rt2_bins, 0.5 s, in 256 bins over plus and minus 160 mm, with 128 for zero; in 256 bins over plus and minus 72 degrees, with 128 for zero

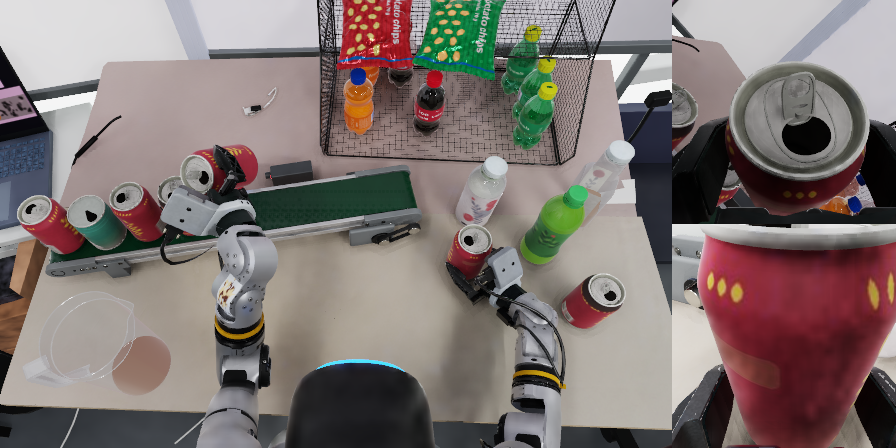R 384 -189 35, 78 57 -25, 59 -81 -2, 66. L 394 218 291, 85 51 -7, 41 -58 71, 66. Camera 10 -6 853, 47 6 -88, 4 -100 -4

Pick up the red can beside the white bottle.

0 129 128 128 128 128 128 99 161 91 90 162 168 116 100
